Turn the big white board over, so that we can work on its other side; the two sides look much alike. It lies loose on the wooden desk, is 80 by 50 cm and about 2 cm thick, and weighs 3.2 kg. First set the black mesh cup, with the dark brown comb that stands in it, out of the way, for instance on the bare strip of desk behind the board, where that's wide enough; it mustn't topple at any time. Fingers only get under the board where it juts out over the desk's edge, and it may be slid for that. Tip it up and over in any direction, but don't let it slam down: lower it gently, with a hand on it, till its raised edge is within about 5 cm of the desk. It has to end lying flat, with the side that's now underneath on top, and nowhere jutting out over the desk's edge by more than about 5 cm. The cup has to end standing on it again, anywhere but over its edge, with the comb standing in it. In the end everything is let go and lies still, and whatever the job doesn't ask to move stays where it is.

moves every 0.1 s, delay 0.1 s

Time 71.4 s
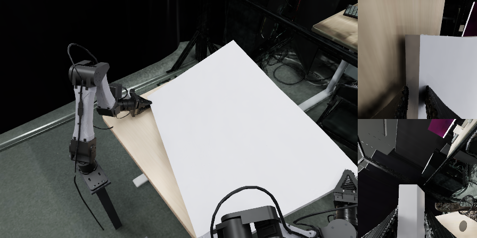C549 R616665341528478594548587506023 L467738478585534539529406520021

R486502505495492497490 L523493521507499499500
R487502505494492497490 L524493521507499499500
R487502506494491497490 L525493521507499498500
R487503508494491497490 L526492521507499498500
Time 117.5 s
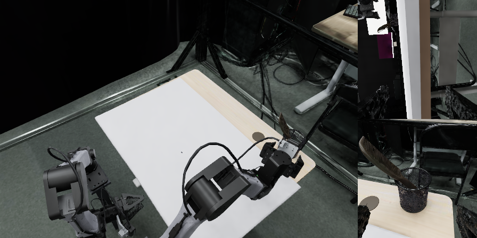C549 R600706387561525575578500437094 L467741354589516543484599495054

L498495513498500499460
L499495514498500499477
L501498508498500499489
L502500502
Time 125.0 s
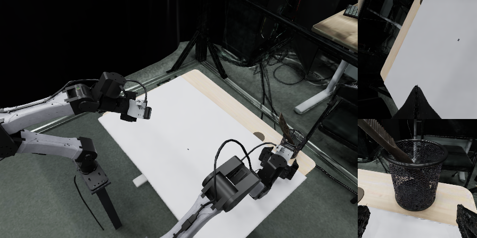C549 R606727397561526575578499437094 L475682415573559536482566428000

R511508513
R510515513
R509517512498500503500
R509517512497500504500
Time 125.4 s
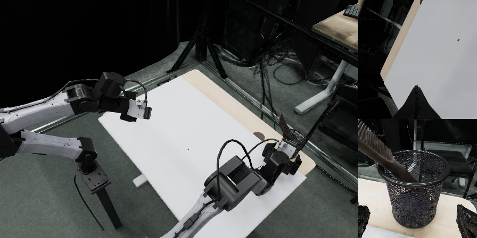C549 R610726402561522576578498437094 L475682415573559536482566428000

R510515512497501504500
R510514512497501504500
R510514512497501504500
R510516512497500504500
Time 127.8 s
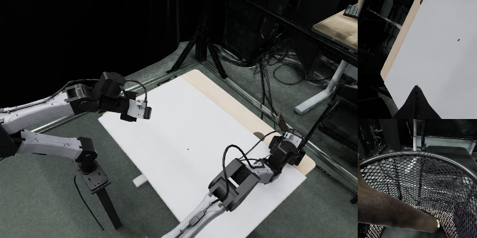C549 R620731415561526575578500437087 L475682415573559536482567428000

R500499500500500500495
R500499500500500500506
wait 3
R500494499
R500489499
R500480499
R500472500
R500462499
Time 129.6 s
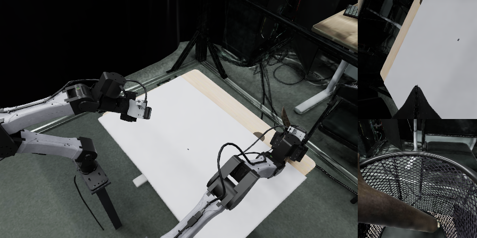C549 R619725414559533574578501437087 L474682415573559536482566428000

R494456491505500494500
R494454492506499492500
R494451492507499491500
R493449493507499490500
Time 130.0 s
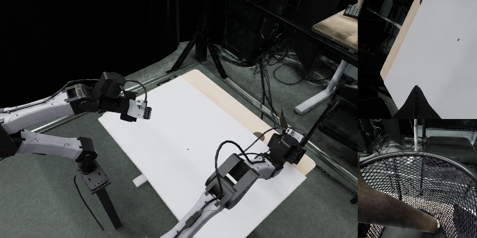C549 R616726411558537573577502437087 L474682415573559536482566428000

R493447493508500490500
R492447494508499489500
R492448494508499489500
R491450494508499489500
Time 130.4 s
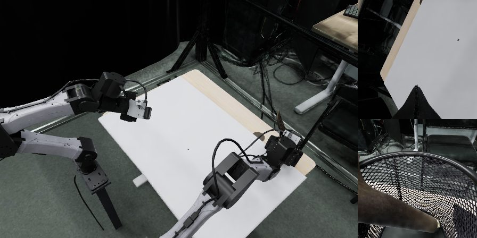C549 R612725408558537572577502437087 L474682415573559536482566428000

R489451494508499490500
R488452494508499490500
R488452494508500490500
R488452494508500489500
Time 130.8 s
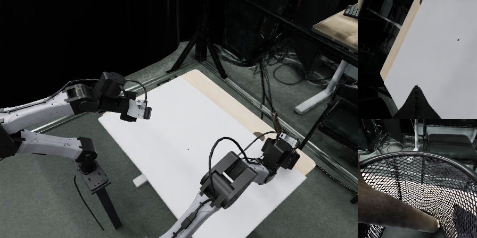C549 R608725405558537572577502437087 L474682415573559536482566428000

R488452494508500489500
R487453494508500489500
R486454495508500490500
R485454495508500490500
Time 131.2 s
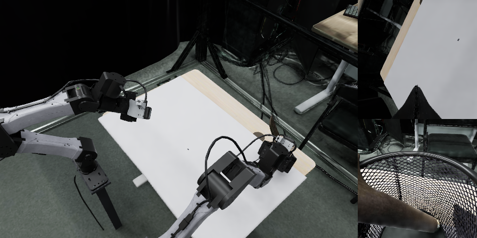C549 R604725401558537572577502437087 L474682415573559536482566428000

R484455496508499490500
R483455496509499490500
R482456496509500490500
R482457495508500490500
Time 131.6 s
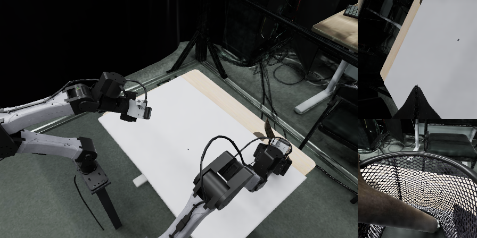C549 R599725398558537572577501437087 L474682415573559536482566428000

R481457495508500490500
R482458495509500490500
R482460494509500490500
R485465495509500491500
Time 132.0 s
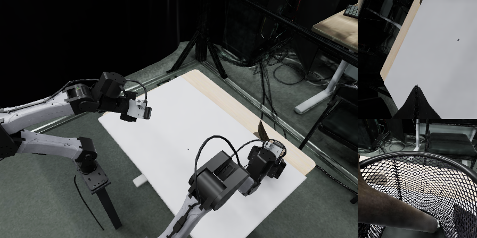C549 R592725395559536573578501437087 L474682415573559536482566428000

R487468497508500491500
R492472500508500491500
R495478502508500492500
R497483502507500493500
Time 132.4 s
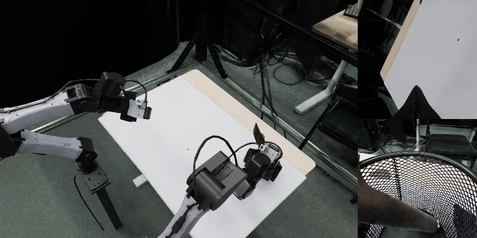C549 R589725393559534573578500437087 L474682415573559536482566428000

R498489503507500493500
R498495502506500494500
R497501501505500496500
R496502500504500497500
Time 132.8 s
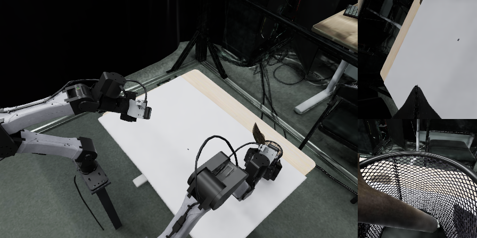C549 R589725394560530574578500437087 L474682415573559536482566428000

R496499501504500496500
R496499500503500497500
R496498500503500497500
R495498500502500498500
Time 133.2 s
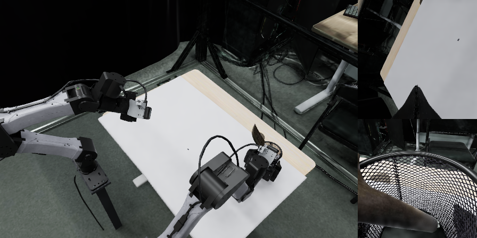C549 R589726394561528574578499437087 L474682415573559536482566428000

R495498500
R495498500
R495498500
R496498500
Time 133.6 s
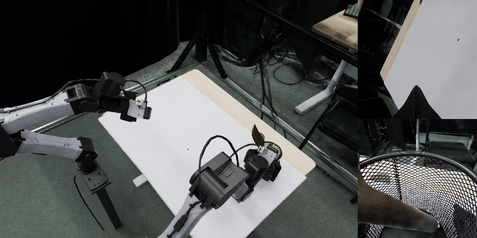C549 R589726394561528574577499437087 L474682415573559536482566428000

R497498500
R499498500
R500498500
R500498500
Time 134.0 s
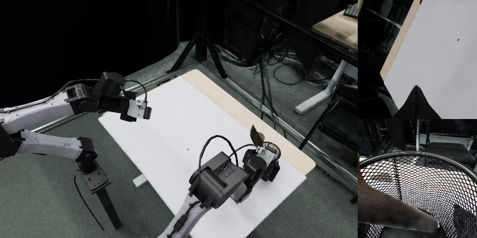C549 R588726394561527575578499437087 L474682415573559536482566428000

hold
hold
hold
hold
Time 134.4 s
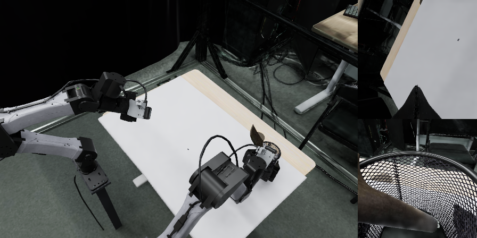C549 R588726394561526575578499437087 L474682415573559536482566428000

R500499500500500500514
R500499500500500500508
R500499500500500500506
hold
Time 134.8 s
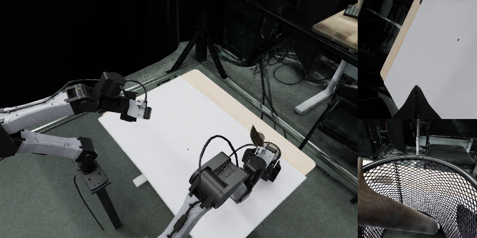C549 R588725394561525575578499437094 L474682415573559536482566428000

R500503500
R500502499
R500502500
R500503500
R500502500
R500502500
R500502500
R500502500
R493499492
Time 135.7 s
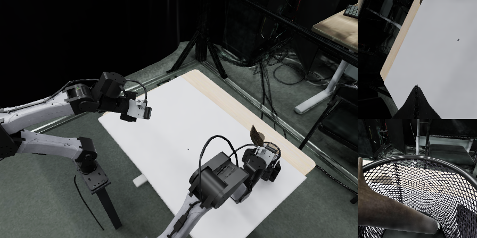C549 R588725394561525575578499437094 L474682415573559536482566428000

R487495484
R481491477
R482475475503500497500
R485462477505500494500
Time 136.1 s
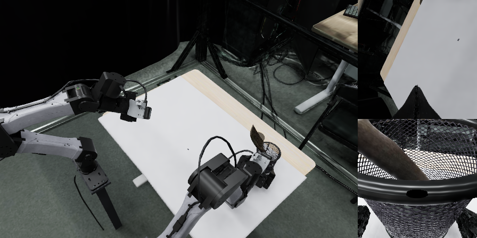C549 R582732389559534573577501437094 L474682415573559536482566428000

R486458478506499492500
R486455476503499495500
R486453473499499499500
R483446472493499504500
